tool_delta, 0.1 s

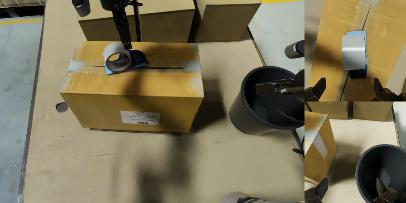R 335 462 256, -4 87 49, 99 -4 15, 89. L -80 452 410, 10 98 -14, -25 17 96, 89. Camera 864, 0 91 41, 100 0 0

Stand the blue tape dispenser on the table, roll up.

L502504506498501499500
